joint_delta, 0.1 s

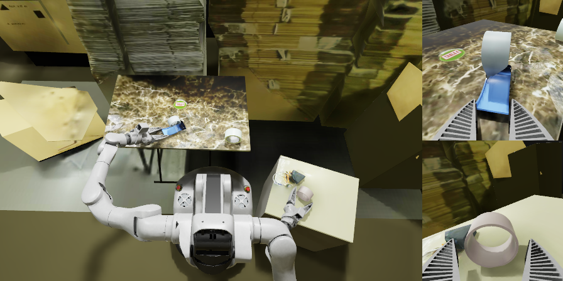R joints -135 -11 5 -98 40 34 -19, 289 -532 -124, 76 -59 -26, -64 -73 -24, 118. L joints 54 70 41 -75 -48 8 -52, 617 307 19, 51 -65 -56, -79 -62 0, 54. Camera -140 5 1311, 48 1 -88, 2 -100 0

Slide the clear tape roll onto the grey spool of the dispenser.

R445515488449474516484502 L500500500500500500500480
